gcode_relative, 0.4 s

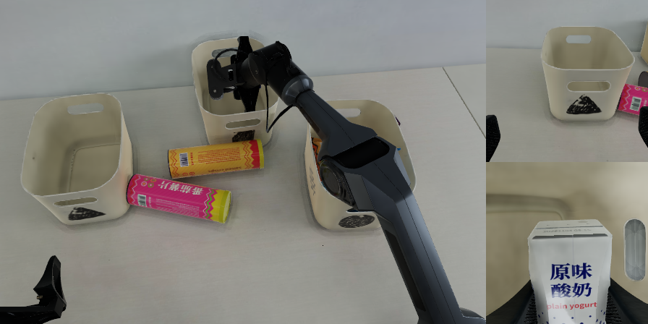R 619 -70 119, 63 21 -75, 77 -1 64, 45. L 181 304 191, 96 2 -29, 4 -100 7, 105. Camera -37 -4 728, 57 -7 -82, -12 -99 0

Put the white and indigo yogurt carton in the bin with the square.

T1 G91 G1 X11.5 Y-0.9 Z-42.3 A-0.3 B0.0 C-0.2 S0.0
